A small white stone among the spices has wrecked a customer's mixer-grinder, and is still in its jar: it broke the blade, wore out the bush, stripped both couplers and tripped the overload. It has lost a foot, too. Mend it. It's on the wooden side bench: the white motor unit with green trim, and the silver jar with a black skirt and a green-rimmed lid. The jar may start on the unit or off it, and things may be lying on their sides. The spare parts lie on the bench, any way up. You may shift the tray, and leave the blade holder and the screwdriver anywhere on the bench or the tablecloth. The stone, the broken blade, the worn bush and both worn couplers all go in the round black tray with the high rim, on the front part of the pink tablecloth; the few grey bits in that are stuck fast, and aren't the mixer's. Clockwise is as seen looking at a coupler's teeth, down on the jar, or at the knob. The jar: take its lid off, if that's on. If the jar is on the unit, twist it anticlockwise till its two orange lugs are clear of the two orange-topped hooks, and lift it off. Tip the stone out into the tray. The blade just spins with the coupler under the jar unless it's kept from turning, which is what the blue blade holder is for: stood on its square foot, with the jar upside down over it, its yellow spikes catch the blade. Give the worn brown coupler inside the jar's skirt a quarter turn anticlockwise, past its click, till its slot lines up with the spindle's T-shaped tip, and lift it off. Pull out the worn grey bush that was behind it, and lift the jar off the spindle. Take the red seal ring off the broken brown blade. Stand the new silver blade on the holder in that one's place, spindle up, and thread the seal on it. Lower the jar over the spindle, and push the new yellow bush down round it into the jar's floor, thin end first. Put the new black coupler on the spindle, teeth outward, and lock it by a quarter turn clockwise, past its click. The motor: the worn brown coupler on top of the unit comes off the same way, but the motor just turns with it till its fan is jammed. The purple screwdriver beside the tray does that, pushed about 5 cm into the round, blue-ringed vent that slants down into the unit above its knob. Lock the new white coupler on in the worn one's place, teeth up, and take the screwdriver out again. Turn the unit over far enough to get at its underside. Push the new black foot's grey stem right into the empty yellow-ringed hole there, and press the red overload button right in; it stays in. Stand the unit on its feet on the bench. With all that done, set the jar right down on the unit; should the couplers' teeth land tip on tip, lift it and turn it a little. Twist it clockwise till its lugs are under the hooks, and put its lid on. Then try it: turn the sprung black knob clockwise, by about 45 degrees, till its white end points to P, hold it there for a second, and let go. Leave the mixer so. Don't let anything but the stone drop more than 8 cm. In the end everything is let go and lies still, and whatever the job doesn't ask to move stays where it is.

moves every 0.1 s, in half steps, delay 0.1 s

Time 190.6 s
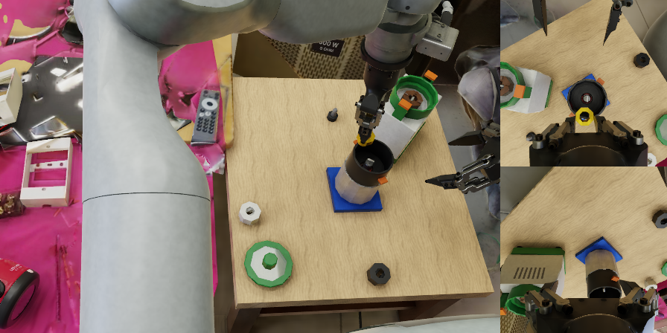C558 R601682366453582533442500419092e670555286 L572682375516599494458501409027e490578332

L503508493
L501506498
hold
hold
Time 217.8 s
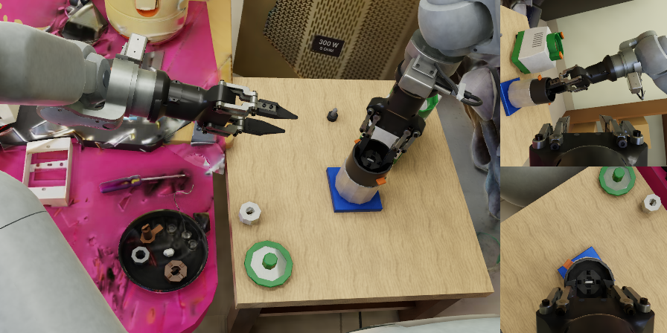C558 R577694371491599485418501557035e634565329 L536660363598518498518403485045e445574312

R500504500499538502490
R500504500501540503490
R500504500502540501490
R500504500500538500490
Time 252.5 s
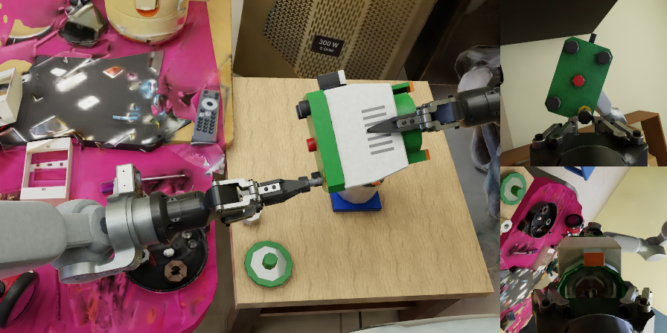C558 R556646353405526484486417447080e676584301 L541653335595474517478405478020e418607286

L513496501
L511496501
L513498501e508490517
L514496502e509490519
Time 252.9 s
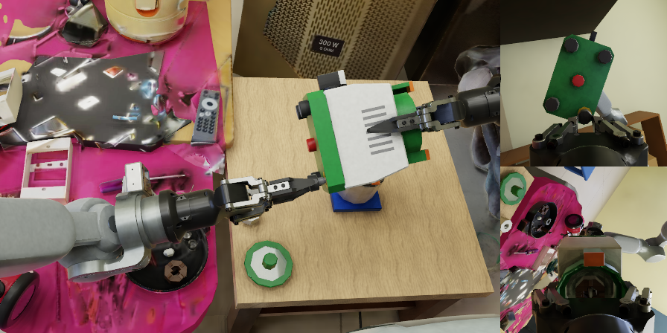C558 R556646353405526484486417447080e676584301 L544652336595473517477405478020e419607289

L512498499
L511500501
L512500499
L512500499
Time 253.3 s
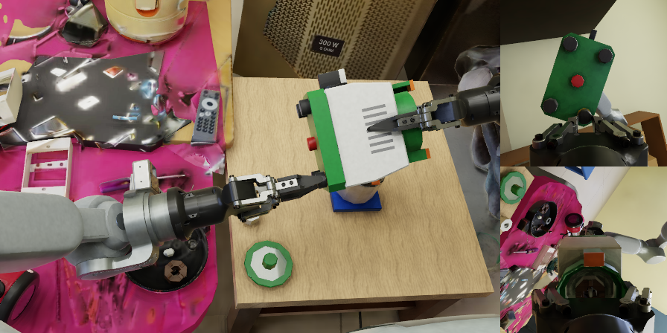C558 R557646354405526484486417447080e676584301 L545652337595474518478405478020e420606290

R497500497 L508500497
R497500497 L506498496
R496500494 L506498496
R496500494 L506500496
R496500494 L506500496
R496500494 L506498496
R496500494 L506498496
R496500494 L506498496
R496500494 L506498496
R496500494 L504500495
R496500494 L504500495
R496500494 L506498496
R496500494 L506498496
R496500494 L504498495502502501514
R496500494 L504498495502502501511
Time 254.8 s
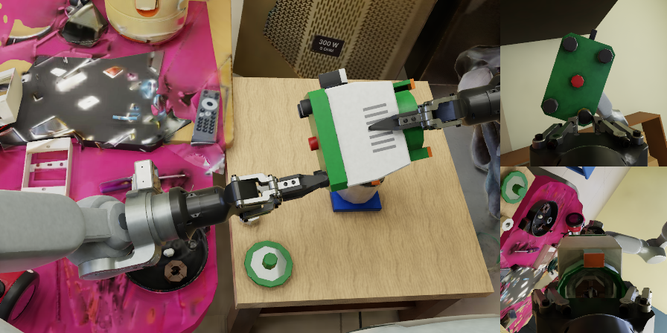C558 R557646354405526484486417447080e676584301 L546652337595474518478405478020e420606291

R496502494 L503498497500502500509
R497504497 L503498499
R497504497
R497504497
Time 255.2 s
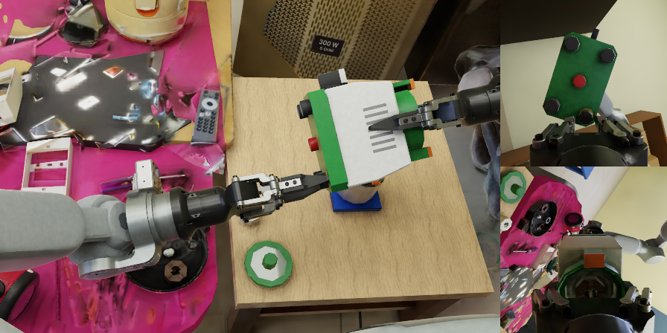C558 R557646354405526484486417447080e676584301 L546652336595474517478405478029e420606290

R497504497
R497504497 L481504498
R497504497 L460508495
L459514521
L473514540
L483508543
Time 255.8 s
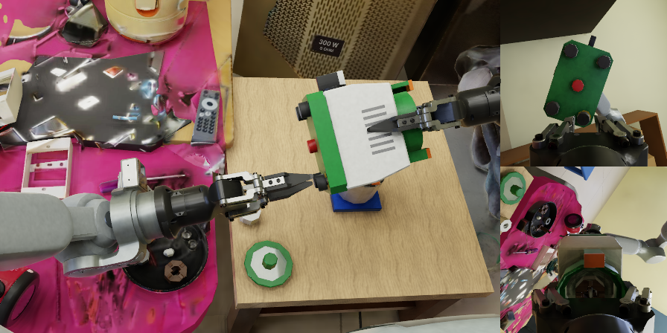C558 R556646353405526484486417447080e676584301 L540653340595474517477405479029e420606290

L488502525
L491502520
L492502523
L491502524
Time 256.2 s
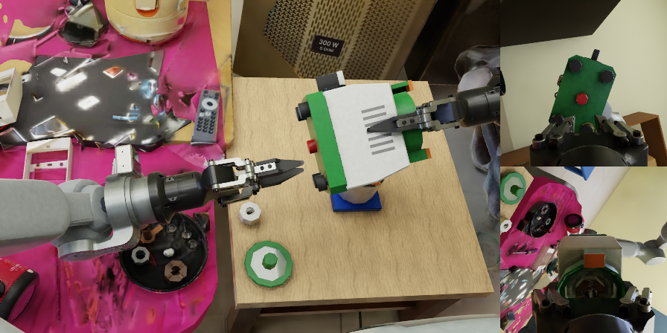C558 R556646353405526484486417447080e676584301 L538653344595474517477405478029e421606292

L493500519
L495500515
L496500514
L493500515
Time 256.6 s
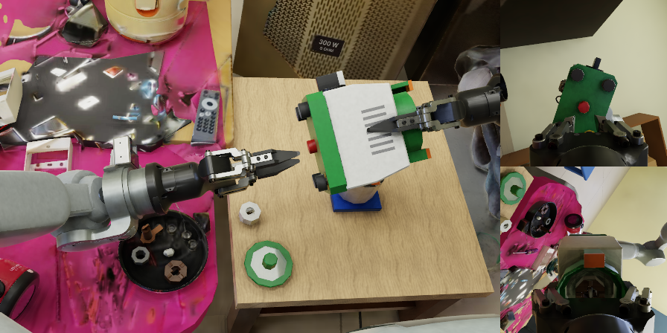C558 R556646353405526484486417447080e676584301 L537653347595474517478405479029e421606293

L493500515
L496500514
L498500508
L498500504
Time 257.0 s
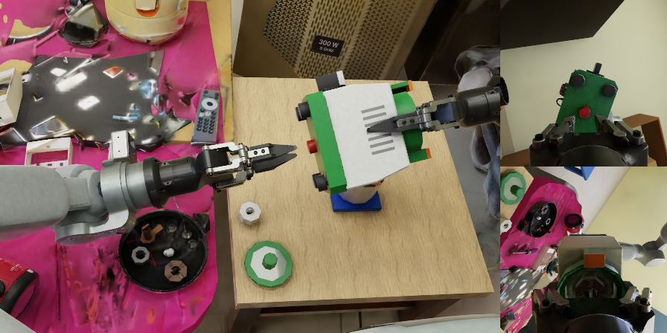C558 R556646353405526484486417447080e676584301 L536654348595474517478405478029e422606293

hold
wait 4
L511496501500502500471
L522492501502502501471
L517494501502500501481
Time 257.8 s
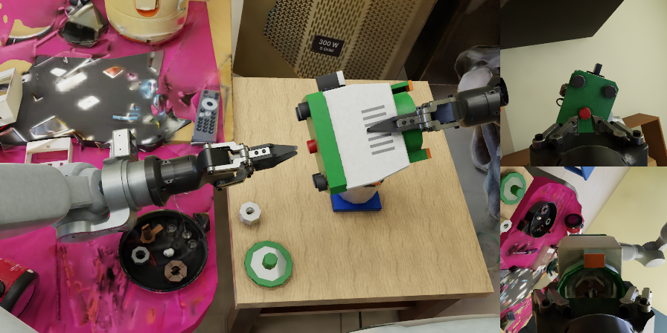C558 R556646353405526484486417447080e676584301 L538653349595474516478405478001e422606294

L513494500
L516496499
L514494498
L512494499
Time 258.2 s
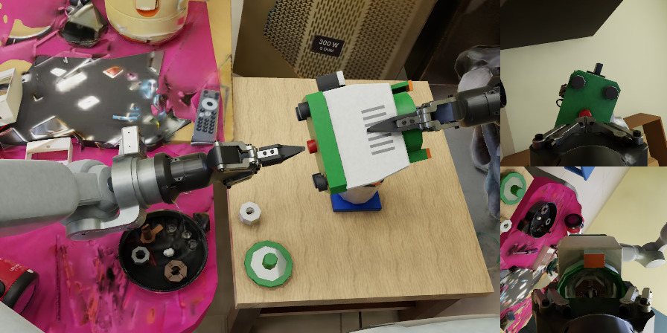C558 R556646353405526484486417447080e676584301 L541652349595474516478405478000e423606295

L513496501
L513496501
L513496500
L513494500
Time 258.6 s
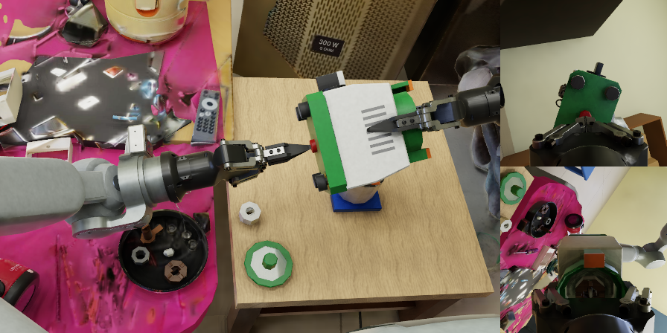C558 R556646353405526484486417447080e676584301 L542652350595474516478405478000e423606296

L513494500
L510494498
L509494495
R497498497 L509494495
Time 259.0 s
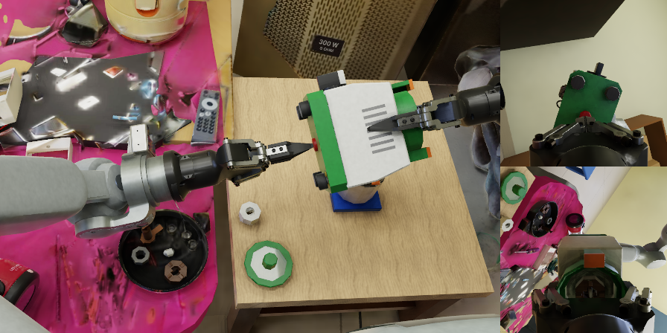C558 R557647354405526484486417447080e676584301 L543652350595474516478405478003e423606295

R497498497 L509494495
R497498497 L509494495
R497498497 L509494495
R497498497 L509494495
R497498497 L509494495
R497498497 L509494495
R497498497 L509494495
R498498495 L509494495
R498498495 L509494495
R497498497 L509494495
R497498497 L478502490500502500534
R498498495 L452510484500502500534
R497498497 L440518492500498500527
R497502507511496490490 L441536499508496512509
R495508515524494482490e482466510 L440546505516494523500
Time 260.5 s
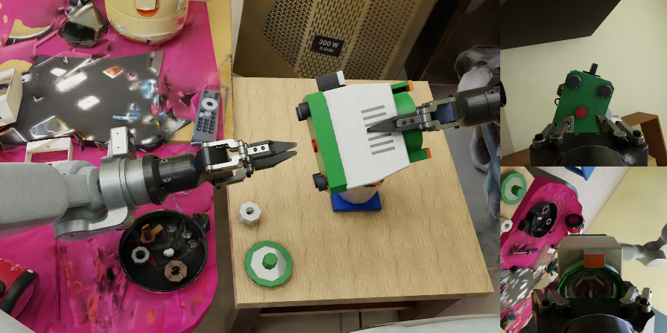C558 R557648354406530484484418444080e675583302 L534654348596476515480405475033e421605291

R493500515521494488490e482466510 L454534510514492517500e481498465
R493508515520492485490 L456536509515492520500e483500466
R493518519527490479490 L451540510521494525500
R490514531532488479490 L441542517527494528500
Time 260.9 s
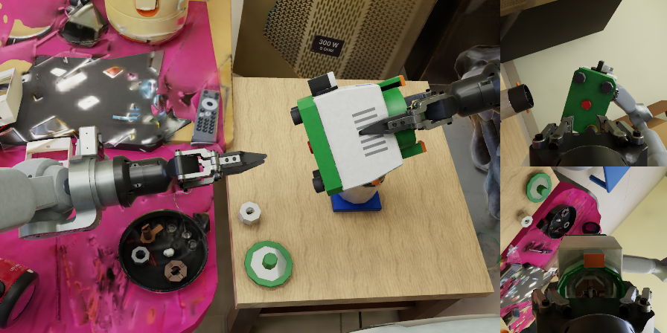C558 R555650357412546485478434428080e671576305 L523663350598491517499409459033e417603284

R488512530532486479490 L442550515526494530500
R489520534531484477490 L440552514523494531500
R487520534530482478490 L440550514523496531500
R488524536530482478490 L441550513525498531500
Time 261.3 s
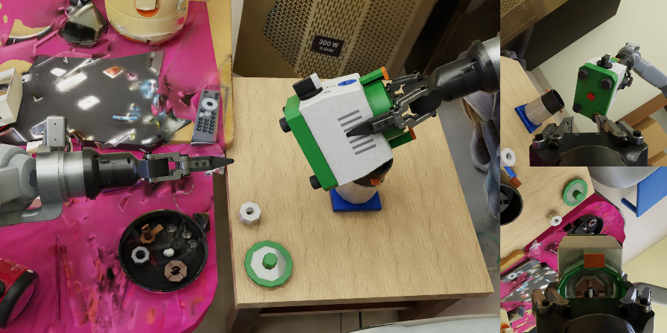C558 R553655362421560486479451415080e665571309 L513671353598507519516418445033e415601280

R487524538528482478490 L441550513526500530500
R486526540528480478490 L439550514524500529500
R486528540528478478490 L439550514523500531500e492500479
R486532540526478477490 L439548514523502531500e494500480
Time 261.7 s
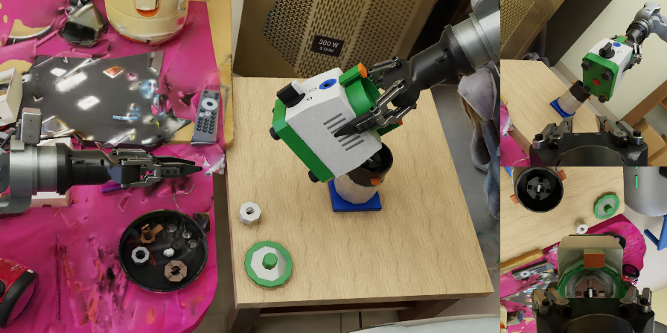C558 R552661369434574488486472405080e655566316 L501682355595524521532435431033e414600277

R486534540524478476490 L442542515524504529500
R486534540524478476490 L443542518523506531500
R486534540522476475490 L441544517523508531500
R486534540522474475490 L440548512522510530500
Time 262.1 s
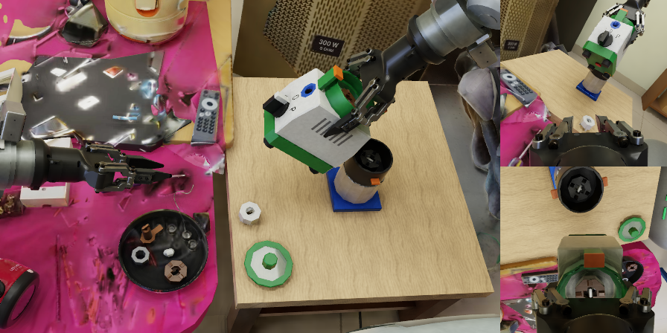C558 R549670376452587491501490400080e640562324 L489691359588542522540459418033e413599275

R486534540520474476490 L440550510521510532500
R489536539518474475490 L441548513521510532500
R491540540518474475490 L442548511520512529500
R491538540516472474490 L440550510517514530500
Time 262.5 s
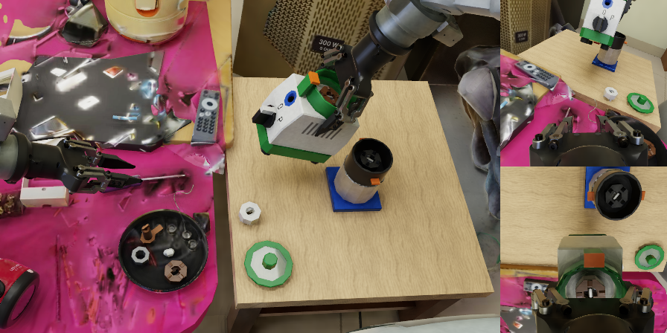C558 R547677381467594494518500402080e627561329 L479699361580556522540479411033e414598276

R491538538514472474490 L440550510517514530500
R491538540514472474490 L441546513519516531500
R491540538514472474490 L440548510517516530500
R494540537513472473490e435536525 L464528506510510518500
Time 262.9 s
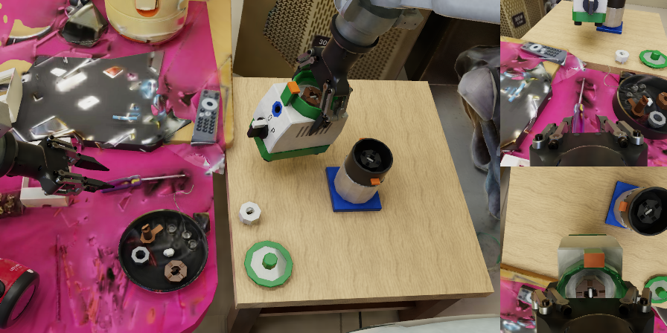C558 R546686387489599497541502409080e610565334 L466709364568570522531500405033e415597278

R495540535511472472490e442548526 L487512499
R488538525507482485490 L498506495
R487532518504492495490 L498506495e496508494
R500528515 L498504495
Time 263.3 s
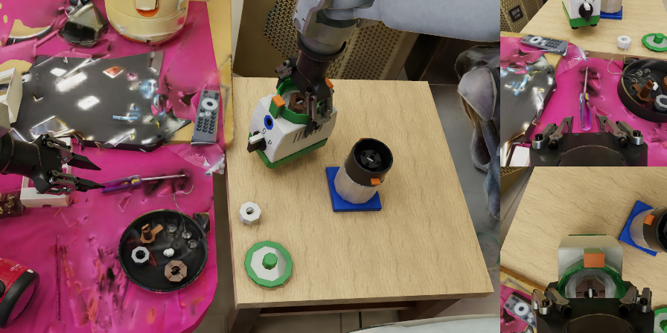C558 R544695389498600498551499414080e603572338 L465710364567571522530501405033e415597279

R503522517504498495490e514536513
R504518515504498495490e520538514
R495512511
R500504515
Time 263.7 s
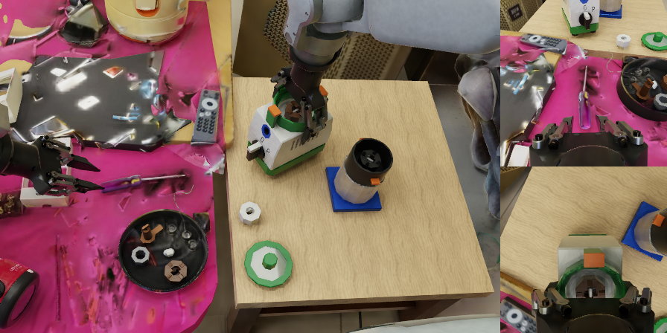C558 R544699389501600498553498415080e603577340 L465710364567571522530501405033e415598278

R504504515
R504506515e521524507
R505508513e524530509
R501508512
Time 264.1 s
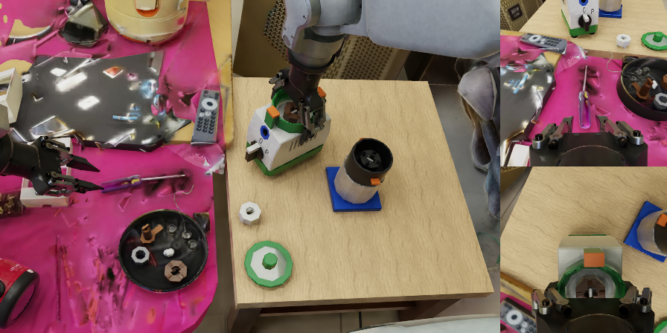C558 R545700390501600499553499415080e605579341 L465710364567571522530501405033e415598278

R501510512
R501510512
R502510510e509514504
R502508510e509514504
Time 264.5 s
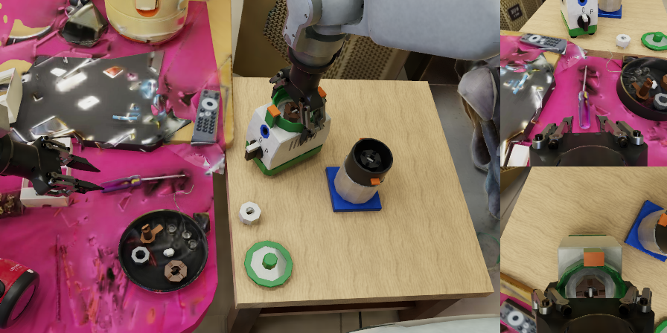C558 R545700390501600499553499415080e606581341 L465710364567571522530501405033e415598278

R501508507
R501508507
R503508508
R503508508
R503508508
R503508508
R503508508
R503508508
R503508508
R503508508
R502504505503500499517 L515518505
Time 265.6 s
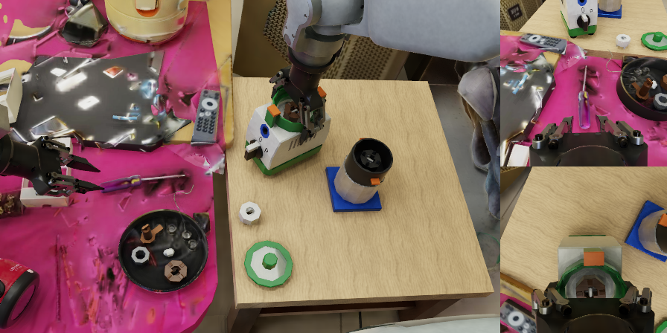C558 R545700390500600499552499415080e607582342 L465710364567571522530501405033e415598279

R501502503503500499517 L531534510
R501502503503500499515 L535536510
R503502503503500499505e516516503 L530530512
R504472506e522502499 L516516509
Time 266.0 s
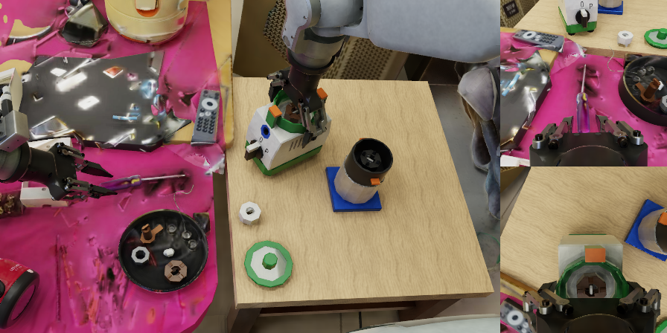C558 R544699390501600500553499415096e608582341 L472717365567571521530500404033e417600283

R501446503 L504504506
R502456510 L497498505
R503464508 L498498504
R506466501 L500498504
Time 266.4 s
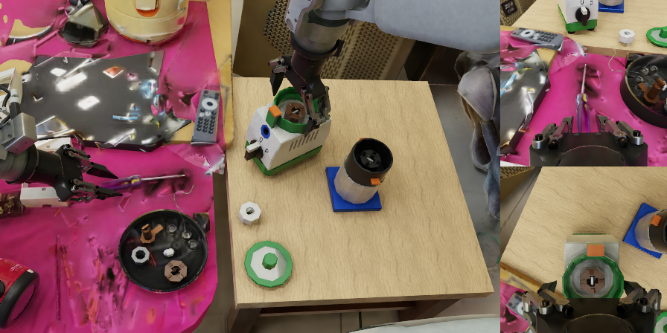C558 R544692390501600499553499415096e610580341 L472718365567571521530500404033e417600285

R506458507 L500498504
R506478507e514498498 L500498504
R505482504e513502500 L498498504
R503482503 L498498504
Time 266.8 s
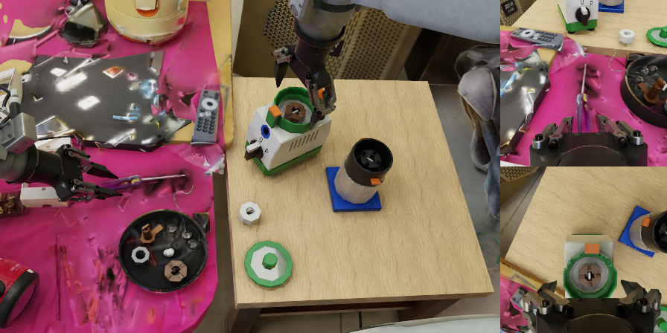C558 R544685390501600499553499415096e611577340 L472718365567571521530500404033e417600285

R505480509
R506484507
R506488507
R506488507
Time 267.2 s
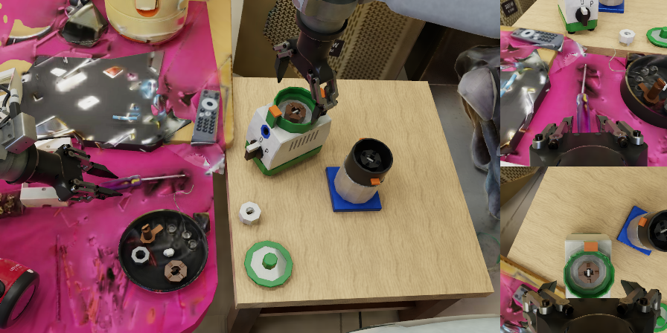C558 R544681390501600500553500415096e612576339 L472718365567571521530500404033e417600285

R506490507
R504490506
R504490506
R504494506
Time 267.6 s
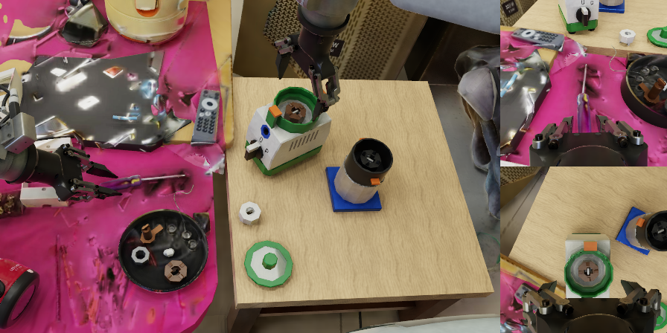C558 R544679390501600500553499415096e612575339 L472718365567571521530501405033e417600285

R506498507
R506502507
R506502507
R506502507
R506502507
R506502507
R505502504
R503500503
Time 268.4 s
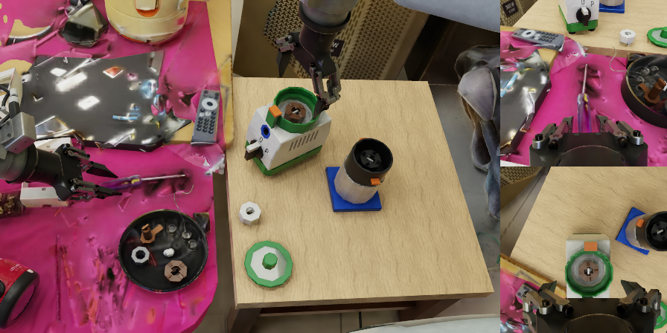C558 R544679390500600500553500415096e612575339 L472717365567571521530501405033e417600285

hold
hold
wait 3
R520488485502514505500 L500500500498500499466
R538472471503528512500 L500500500498500499466
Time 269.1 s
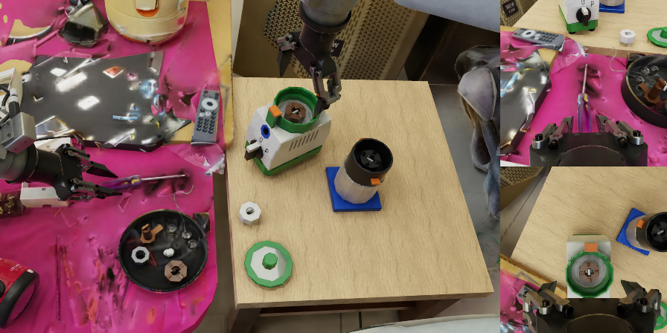C558 R545678390500600501549501413096e617574338 L472717366568570521530500405023e417600285

R551468457501532516500 L500502500500500500478
R551472451500532515500 L501502498500500500482
R532486464500518509500e557478471 L503502497500500500482
R533488467500516509500e555476466 L503478497500500500482
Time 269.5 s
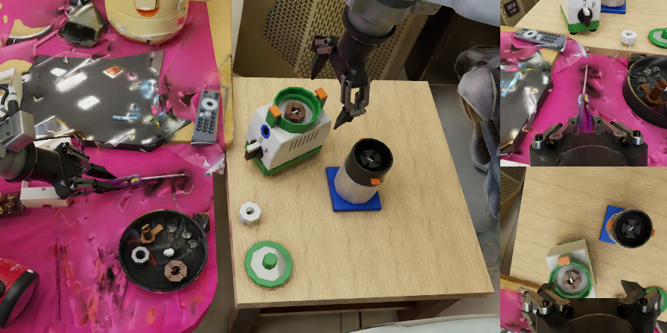C558 R554673383491599504529506405096e633571332 L472717366567570522530501405019e417599284

R546490457499524511500 L503454495
R543494465498520508500 L503460497
R539492463498518510500e556484460 L522462495497498507490
R542490458499524513500e562476447 L536454493494494517490
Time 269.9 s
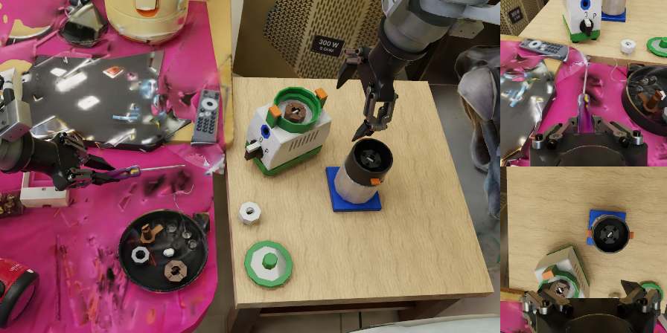C558 R561671376484599505515508401096e645569325 L472710366565573522532501405019e415596280

R547496465498522508500 L540454494499496513490
R543502460496520509500 L548460487498496514490
R541498459497522512500e556492446 L546462486494490522490
R539496463498520510500e545480446 L556456488496494518490
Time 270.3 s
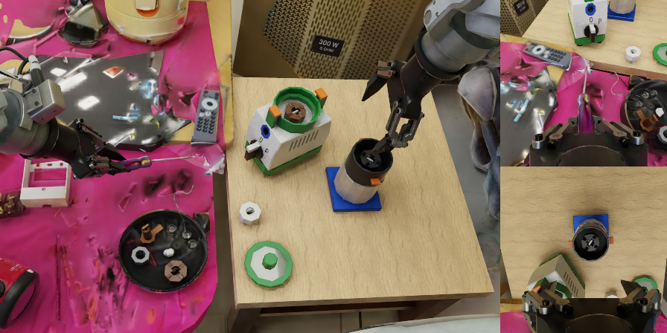C558 R570669370478597508498507400096e657567315 L479700367552581525539504408019e415591276

R543504465496520509500 L556458488496494518490
R543510460495524511500 L556454493496492522490
R536506466495522511500e544500448 L558452494500496520490
R531508466494520513500e532492449 L556454493500494520490
